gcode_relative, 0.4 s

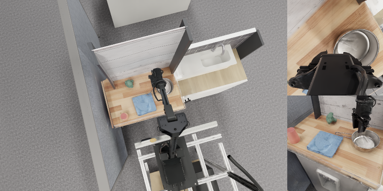R 361 -29 46, -7 -6 -100, -62 -78 9, 30. Camera 164 95 988, 15 -4 -99, -23 -97 0

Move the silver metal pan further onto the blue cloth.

G91 G1 X3.3 Y0.3 Z-18.0 A0.0 B-0.1 C0.0 S29.1
